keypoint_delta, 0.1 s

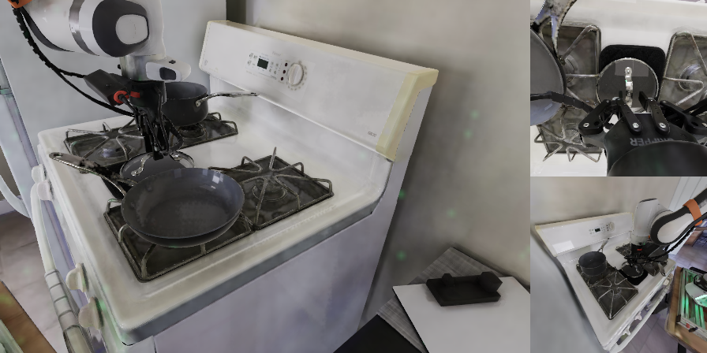R -238 357 674, -3 100 -2, -64 0 77, 42. Camera 423, 2 52 85, 100 -4 0

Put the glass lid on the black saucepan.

R500514498482500534532501473
